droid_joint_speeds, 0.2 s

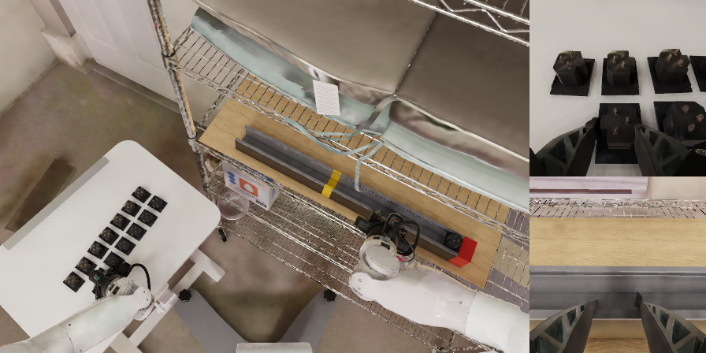R joints 72 -33 -80 -142 141 -23 -69, 404 -317 239, 70 -41 -58, -50 -86 -1, 40. L joints 33 -4 16 -116 -119 -36 64, 294 497 -2, 35 61 -71, 87 -50 0, 33. Camera 72 22 1206, 43 -2 -90, 0 -100 2

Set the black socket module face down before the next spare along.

[0.00, 0.00, 0.00, 0.00, 0.00, 0.00, 0.00, 0.54, 0.00, 0.01, 0.00, 0.00, 0.00, 0.00, -0.01, 0.63]
